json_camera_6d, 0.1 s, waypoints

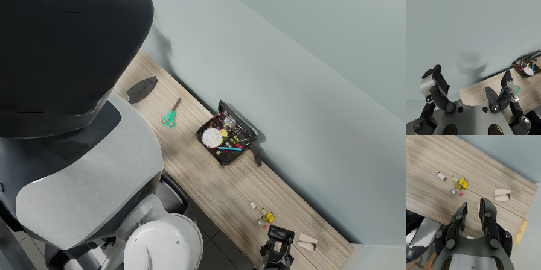R 243 346 845, 31 -31 90, 94 25 -23, 28. L -286 -444 848, 90 -24 36, 36 88 -32, 121. Camera 994, 0 -35 -94
{"right": {"position": [0.243, 0.346, 0.845], "rotation": [0.155, -0.916, -0.370, 0.940, 0.252, -0.231], "gripper": 0.028}, "left": {"position": [-0.286, -0.444, 0.848], "rotation": [0.241, -0.418, -0.876, 0.364, 0.876, -0.317], "gripper": 0.121}}

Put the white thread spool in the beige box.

{"right": {"position": [0.230, 0.319, 0.859], "rotation": [0.023, -0.979, -0.200, 0.979, 0.062, -0.192], "gripper": 0.027}, "left": {"position": [-0.286, -0.444, 0.848], "rotation": [0.241, -0.418, -0.876, 0.364, 0.876, -0.317], "gripper": 0.121}}
